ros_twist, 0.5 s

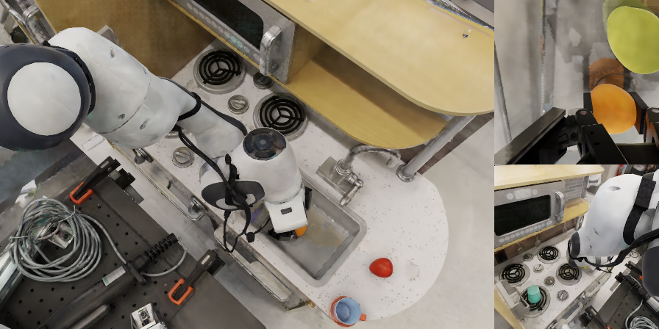R 563 -172 21, 4 -31 -95, 98 19 -2, 37. Camera 332 -240 960, 26 26 -93, 70 -71 0

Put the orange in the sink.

twist: {linear: {x: 0.001, y: 0.000, z: 0.000}, angular: {x: 0.00, y: -0.01, z: -0.01}}
gripper: {position: 0.000}
